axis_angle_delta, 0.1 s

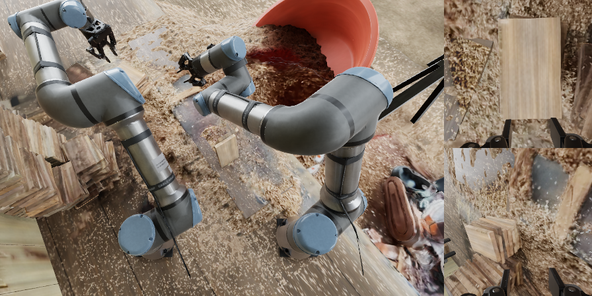R 619 171 211, 26 68 -69, -51 -50 -69, 44. L 767 517 177, -4 -14 -99, -83 56 -5, 44. Camera -43 -2 949, 41 1 -91, 0 -100 -2

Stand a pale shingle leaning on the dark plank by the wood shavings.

right position: 5.8 9.8 -4.6; rotation: 0.61 -0.70 0.37 16.5; gripper: 4.4
left position: 0.0 0.0 0.0; gripper: 4.4
